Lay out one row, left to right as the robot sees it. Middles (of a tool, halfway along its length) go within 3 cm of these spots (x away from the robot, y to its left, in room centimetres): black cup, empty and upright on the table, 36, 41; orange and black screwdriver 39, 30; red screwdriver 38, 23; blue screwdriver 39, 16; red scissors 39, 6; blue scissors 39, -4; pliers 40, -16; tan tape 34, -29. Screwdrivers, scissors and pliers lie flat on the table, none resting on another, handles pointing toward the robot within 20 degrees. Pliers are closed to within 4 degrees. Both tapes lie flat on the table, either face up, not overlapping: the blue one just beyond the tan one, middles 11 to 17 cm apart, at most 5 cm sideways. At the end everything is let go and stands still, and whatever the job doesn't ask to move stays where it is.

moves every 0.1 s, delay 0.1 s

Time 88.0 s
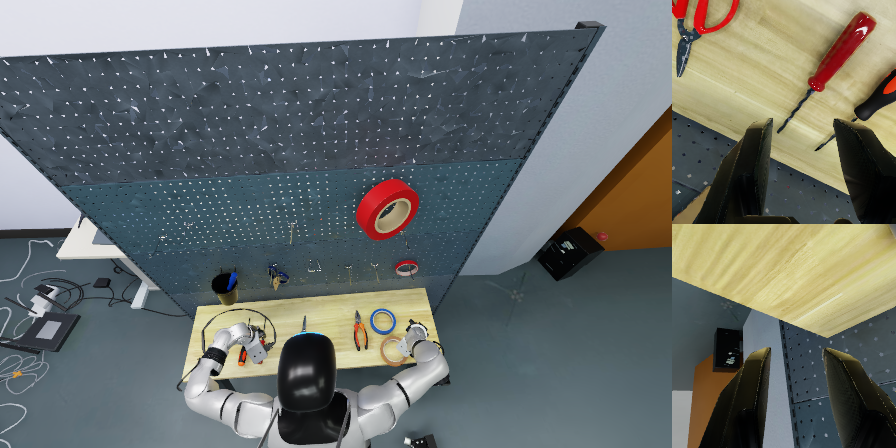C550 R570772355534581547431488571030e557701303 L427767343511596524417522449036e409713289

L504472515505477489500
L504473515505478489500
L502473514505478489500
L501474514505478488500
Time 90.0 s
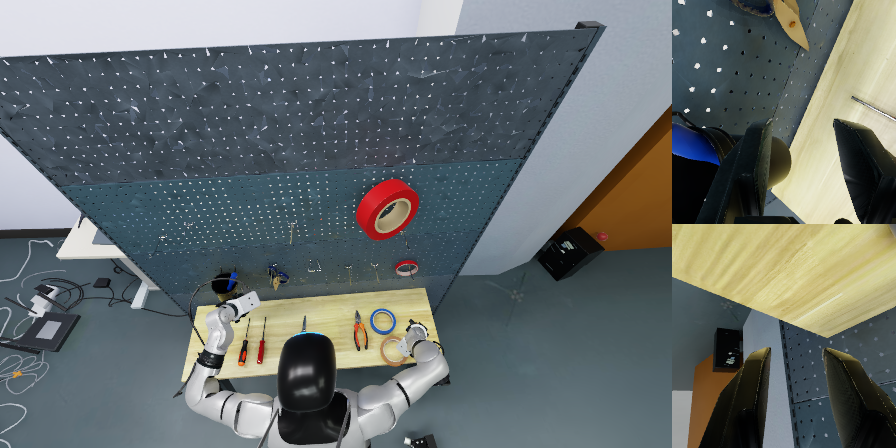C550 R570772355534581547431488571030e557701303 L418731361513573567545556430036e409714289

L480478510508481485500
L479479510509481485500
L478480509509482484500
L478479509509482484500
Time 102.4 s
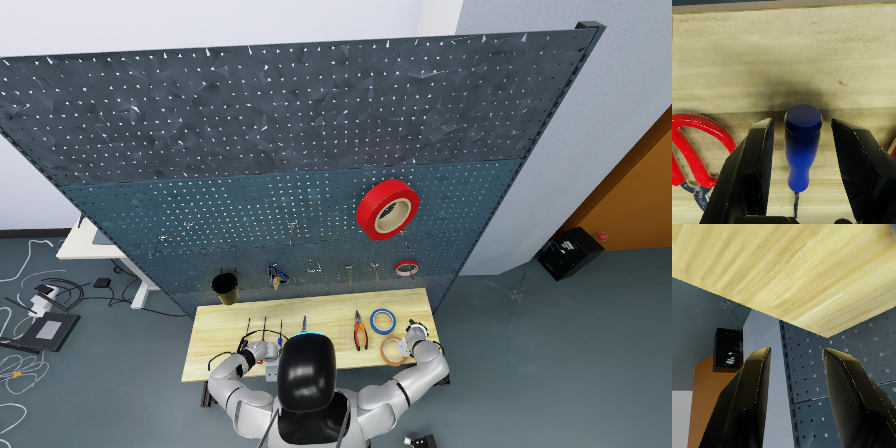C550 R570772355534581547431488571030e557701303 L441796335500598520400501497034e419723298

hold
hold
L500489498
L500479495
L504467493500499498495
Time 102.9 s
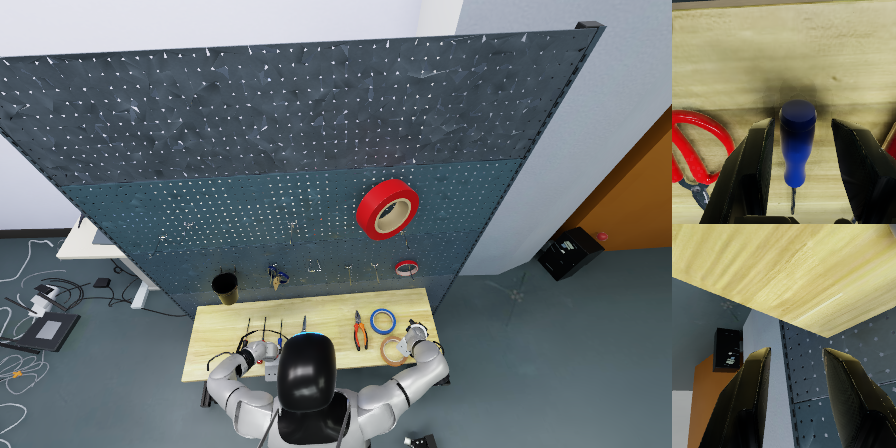C550 R570772355534581547431488571030e557701303 L440794336499598521400499497034e418722297

L507462493501498497495
L509469499504491494500
L510479506508486492500
L508484511510482491500
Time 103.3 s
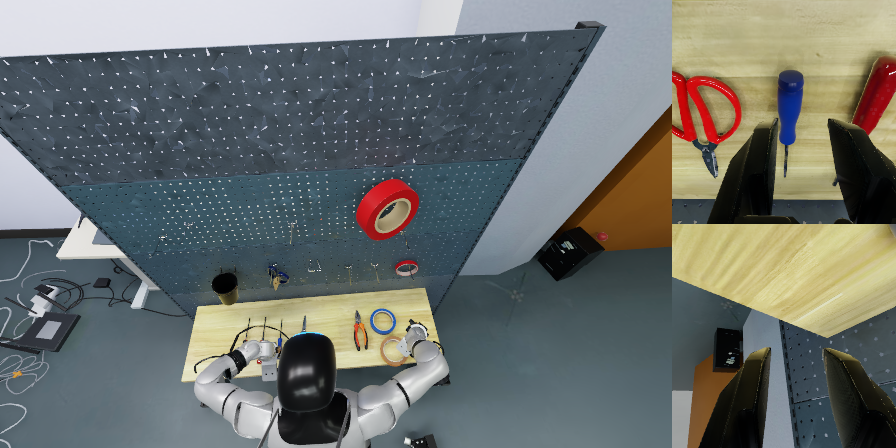C550 R570772355534581547431488571030e557701303 L440784334499597524400502490030e413717294

L506484514511481491500
L505484515511480490500
L505484516511480490500
L503483516511481490500
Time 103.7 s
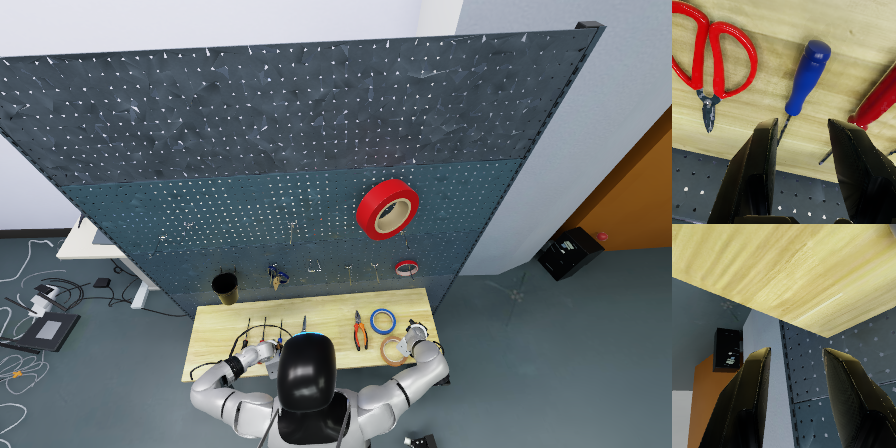C550 R570772355534581547431488571030e557701303 L441780337502594534405512472030e411717290

L503484515511481489500
L504484515511482488500
L504484516511482488500
L505483516511483487500
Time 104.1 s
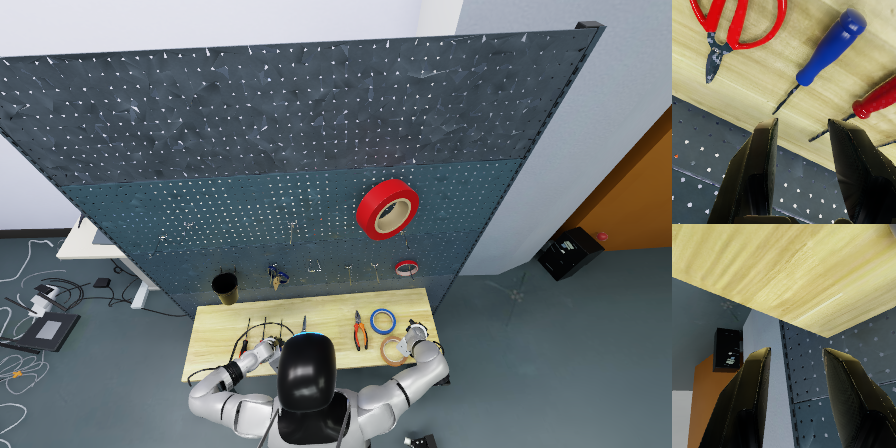C550 R570772355534581547431488571030e557701303 L441774342503588547417529451030e411719287

L505484514511483486500
L504483515511483485500
L505483515510483485500
L504483515510484485500
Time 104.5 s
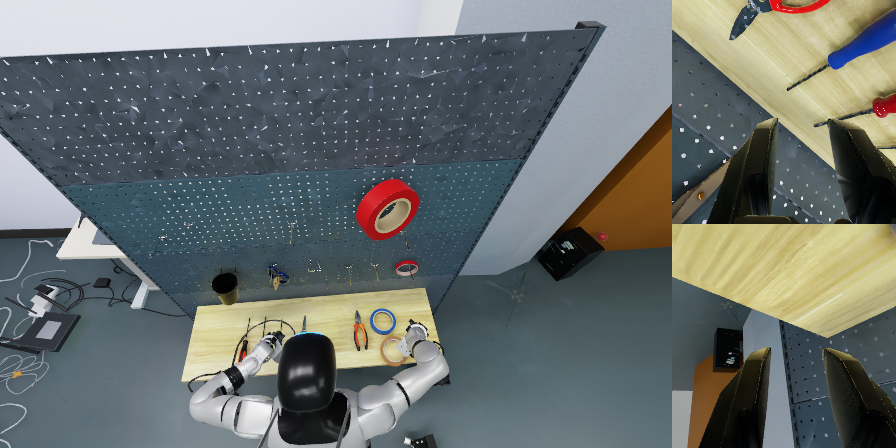C550 R570772355534581547431488571030e557701303 L441770346505582558435546440030e411722284

L504483514510484485500
L503483514510485484500
L503483514510485484500
L502483514510486483500
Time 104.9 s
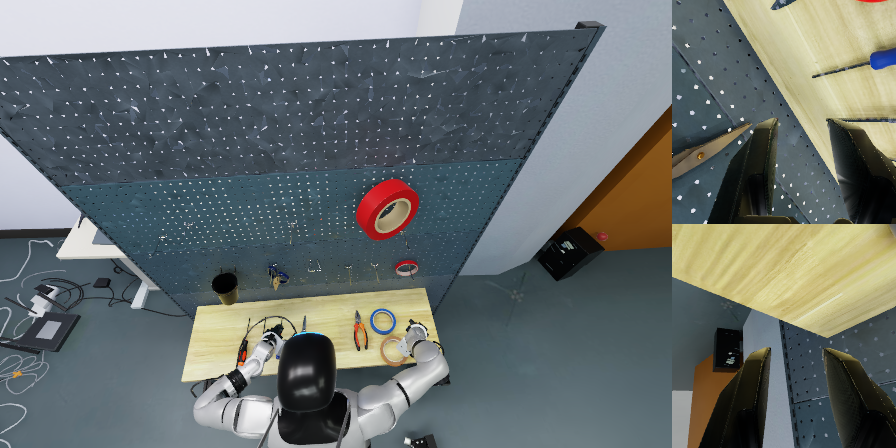C550 R570772355534581547431488571030e557701303 L442765350507574567456563436030e413725282

L503483514510486483500
L502483513510487482500
L503483513510487482500
L502483513510488482500
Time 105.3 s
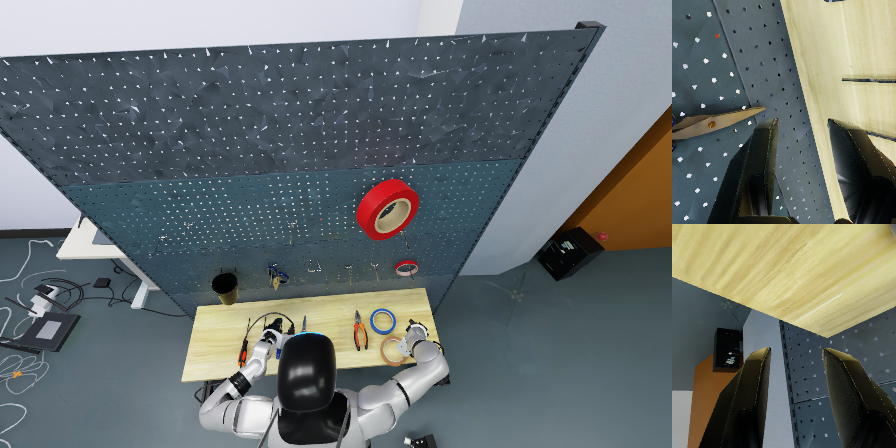C550 R570772355534581547431488571030e557701303 L442761354509564576482576438030e416729281

L503482513510489482500
L502483513509489481500
L502484513509489481500
L501484512509490480500
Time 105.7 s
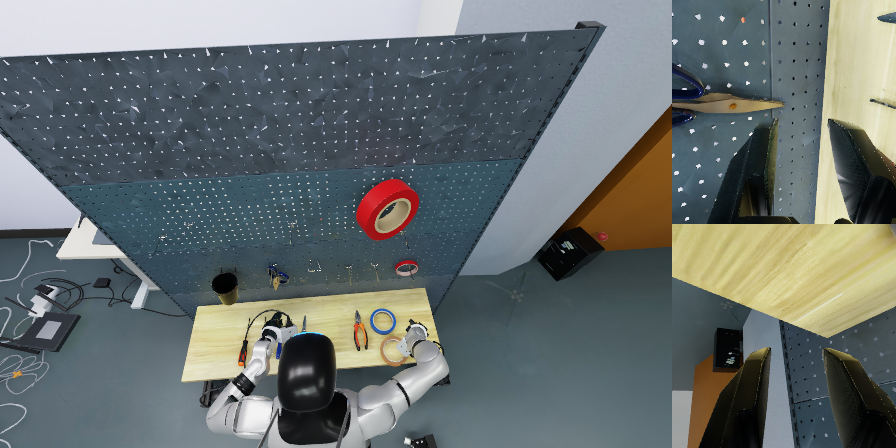C550 R570772355534581547431488571030e557701303 L442757358510555583505583444030e419733279

L501485512508491481500
L501484512508492480500
L503484512508492480500
L504483512509493479500
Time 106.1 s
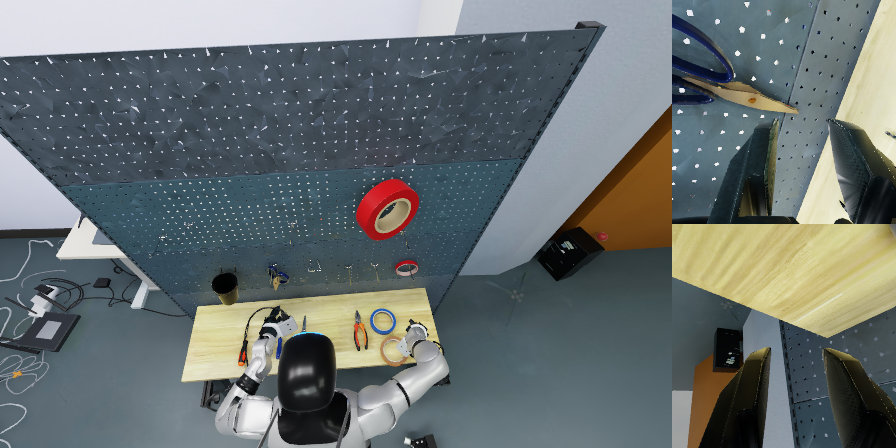C550 R570772355534581547431488571030e557701303 L442753362511543589534583456030e424737279

L504484512509494479500
L503483512509495479500
L504483512509495479500
L505482512509496478500
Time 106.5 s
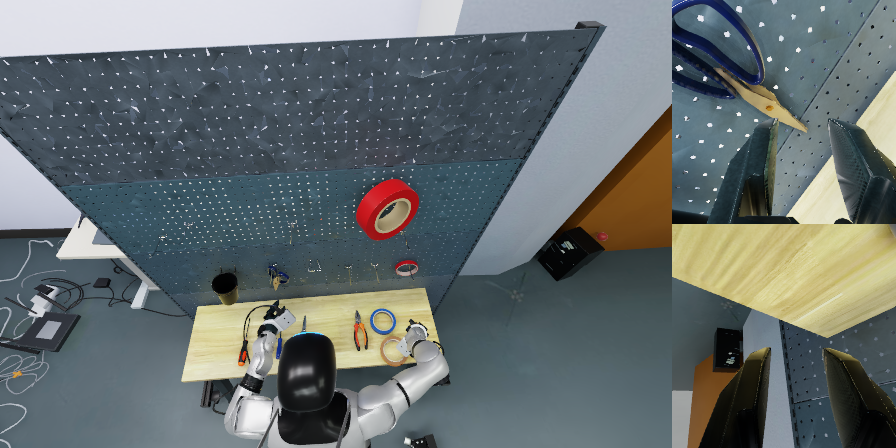C550 R570772355534581547431488571030e557701303 L443750365512534593554577466030e428739279

L506482512509497478500
L505482512509498479500
L505483511509498479500
L505485509507499483500
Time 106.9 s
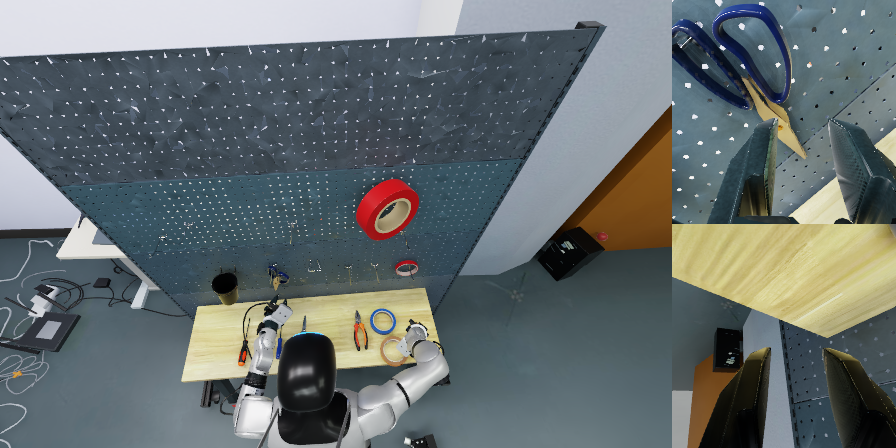C550 R570772355534581547431488571030e557701303 L443746369513522597574563476030e433741281

L505488506506500487500
L505491503504500493500
L505493501503501497500
L506493501
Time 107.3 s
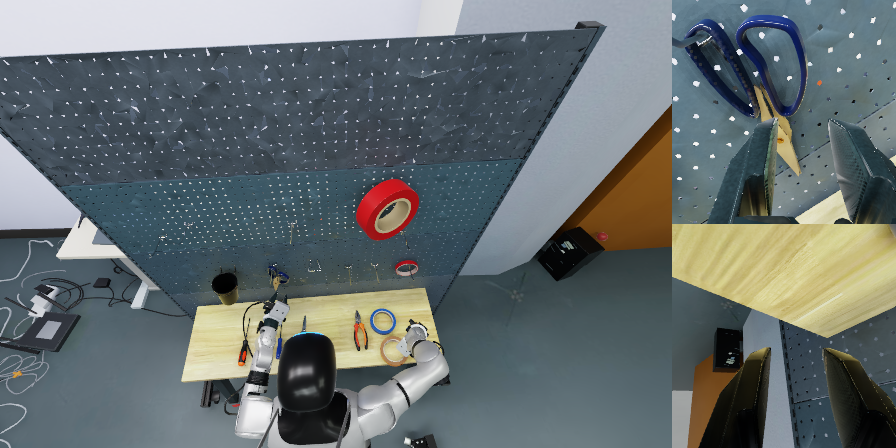C550 R570772355534581547431488571030e557701303 L443745372513514598584551482030e436742282

L506494501
L506494501
L506494500
L505495500
L504496500
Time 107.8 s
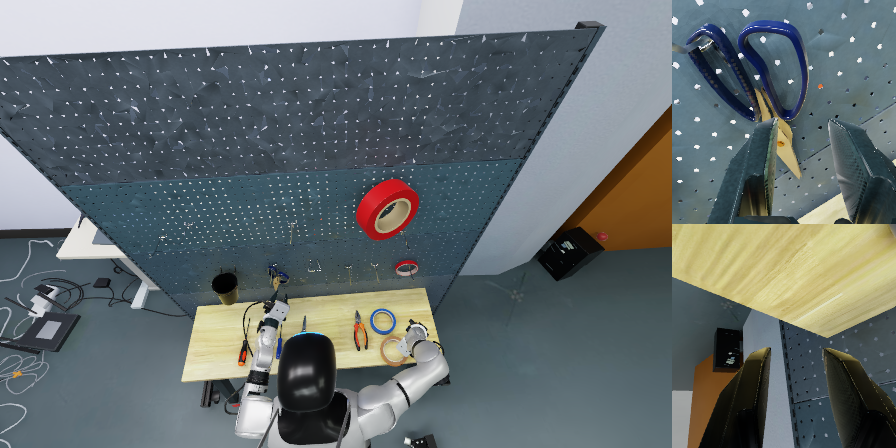C550 R570772355534581547431488571030e557701303 L444744372513513598584551482030e436742282

L503498500
L502499500
hold
hold
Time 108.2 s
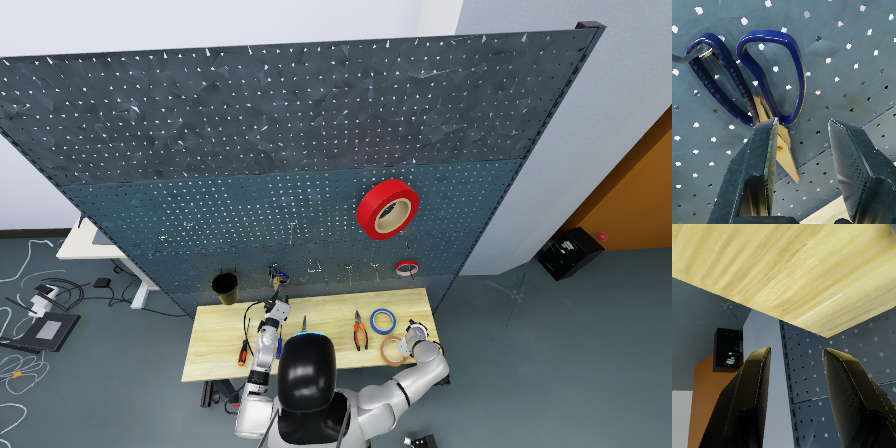C550 R570772355534581547431488571030e557701303 L445743372514512598584551482030e436742282

hold
L503500511499499499500
L506500520498499498500
L504503518496499499500
L501509514496499500500
L502508513497499500500
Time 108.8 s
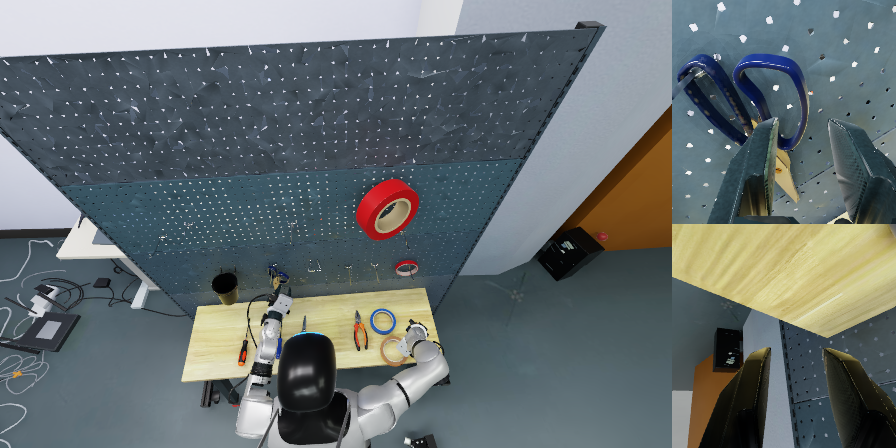C550 R570772355534581547431488571030e557701303 L447741378514512598585549482030e438741288

L502506514
L502504512
L501504510
L501504508
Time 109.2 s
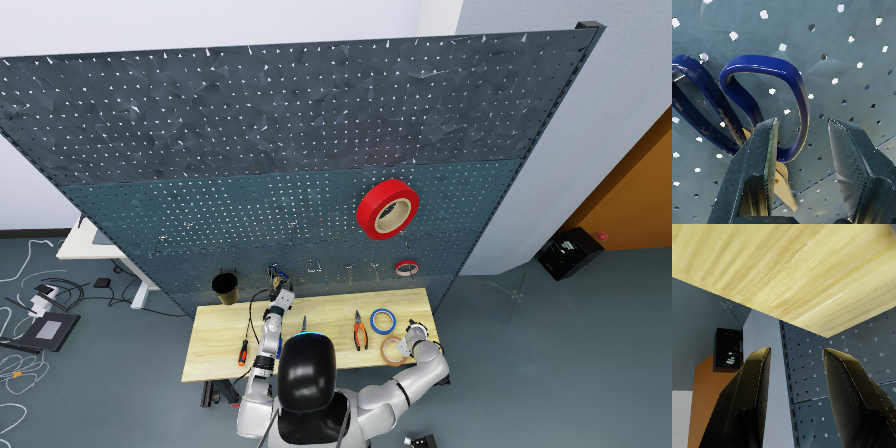C550 R570772355534581547431488571030e557701303 L448743382513514598585549482030e439740292

L501503508
L501503508
L502503508
L501503506499500500471
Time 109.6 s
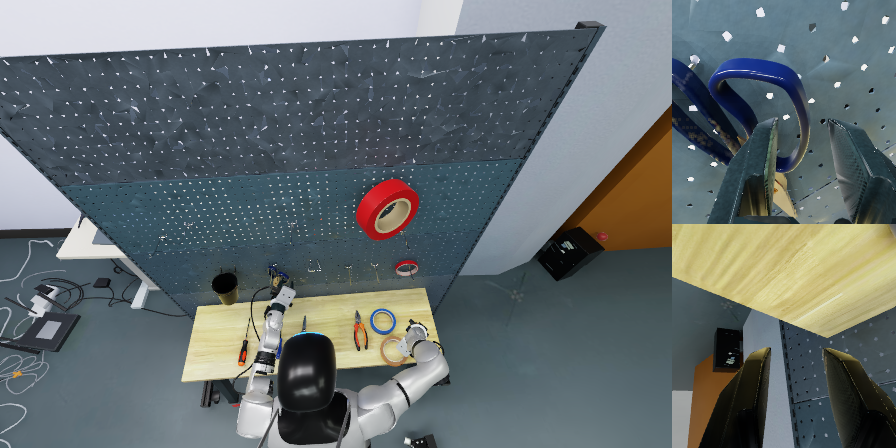C550 R570772355534581547431488571030e557701303 L448743385513514598585549482030e439739294

L500502503499500500471
L500501501500500500486
L500501500500500500494
L500501500500500500494
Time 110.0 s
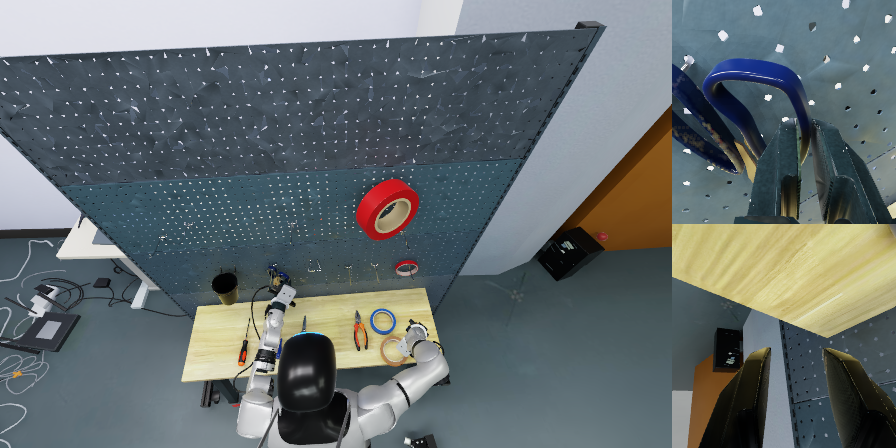C550 R570772355534581547431488571030e557701303 L448744386513514598585549482008e440739296

L500501500499500500494
hold
hold
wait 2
L500492495
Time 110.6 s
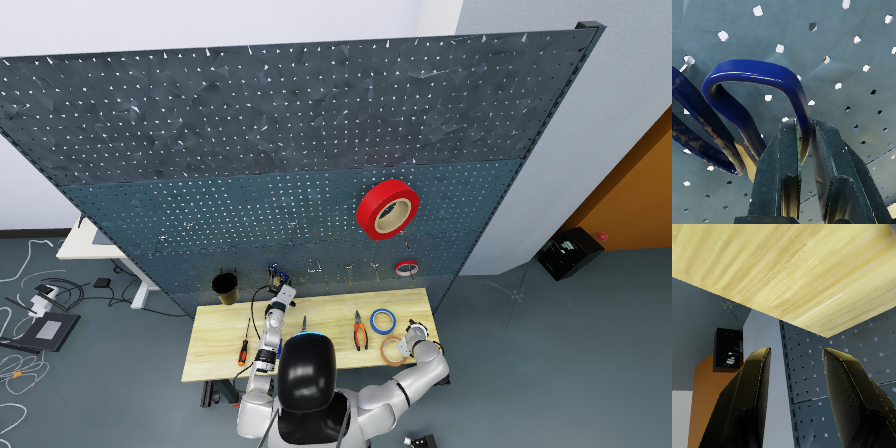C550 R570772355534581547431488571030e557701303 L448744386513514598585549482008e440739295

L501483489
L501482476
L500482466
L501487472
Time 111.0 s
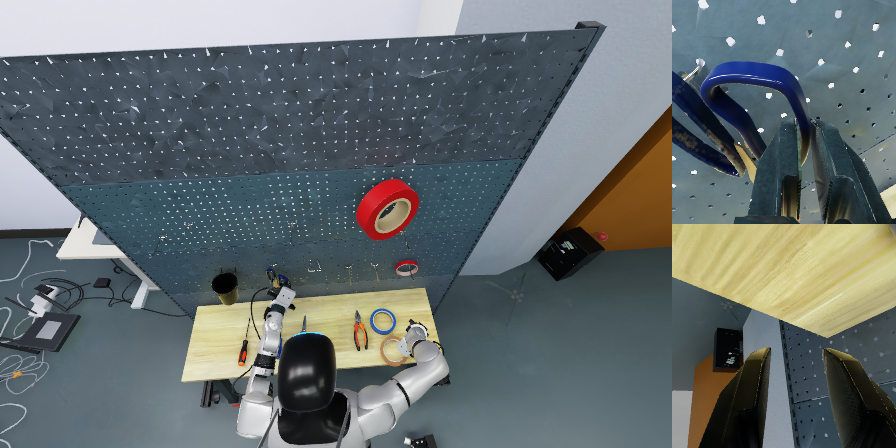C550 R570772355534581547431488571030e557701303 L448742380513517598586547480008e439740292

L501486472504500502494
L501488468503500502494
L501490466503500502494
L501496469504501508494
